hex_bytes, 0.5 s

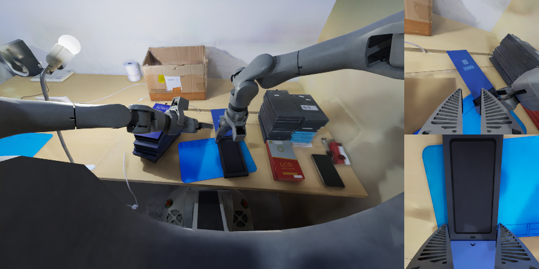R 123 591 510, -2 98 19, -99 0 -11, 104. L 22 525 536, 62 60 51, 78 -43 -46, 40. Base. Head 0 47. Camera 624, 0 73 68, 100 0 0

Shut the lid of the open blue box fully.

8295B37CC8197B587A2AA9348B4A9374197D3BBA96800800800800800
